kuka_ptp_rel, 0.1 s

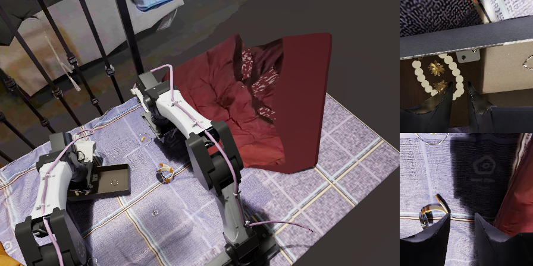R joints -4 120 102 -57 -1 -4, 429 -237 112, 26 0 -97, 0 -100 0, 30. L joints -18 139 114 -52 5 21, 467 59 23, 19 -14 -97, -63 -78 -1, 17. Camera -37 -30 958, 41 -31 -86, -60 -80 0

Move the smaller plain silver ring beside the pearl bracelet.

R: GRIP(29.7)
L: PTP_REL {A1 0.00, A2 -0.51, A3 0.08, A4 0.00, A5 0.01, A6 0.00}
L: GRIP(22.8)
